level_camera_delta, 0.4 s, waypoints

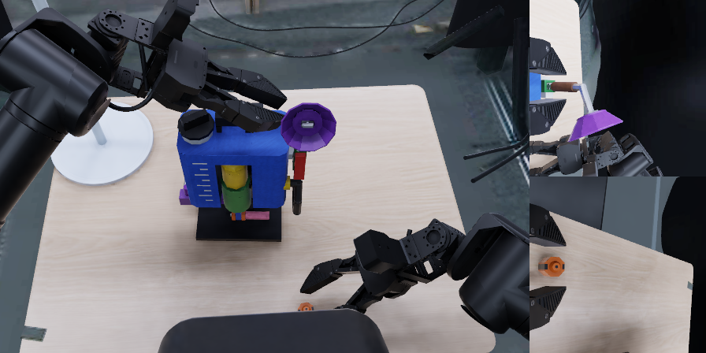R 81 858 292, -69 71 -15, -21 0 98, 49. L 15 593 489, 87 49 -1, -2 0 -100, 29. Camera 906, 0 84 54, 100 0 0

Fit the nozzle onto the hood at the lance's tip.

R484517497500501500499 L500500500500500500501
